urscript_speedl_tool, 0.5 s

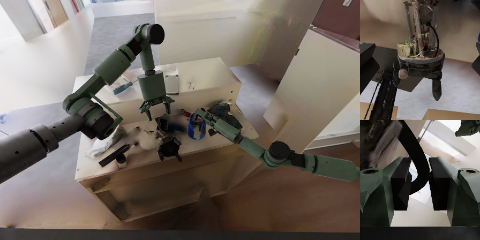R 89 543 533, -70 1 71, -36 -87 -34, 16. L -89 551 518, 12 96 -25, 88 1 47, 75. Base. Head 0 48. Camera 709, 0 74 67, 100 0 0

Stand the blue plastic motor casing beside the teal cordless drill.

speedl(in_tool([0.006, -0.013, -0.001, -0.02, -0.01, 0.04]), a=5) # right
rq_move(255) # right
speedl(in_tool([-0.003, 0.001, 0.092, 0.00, 0.00, 0.01]), a=5) # left
rq_move(0) # left
set_base([0.000, 0.000, -0.002])
set_head([0.00, 0.00])
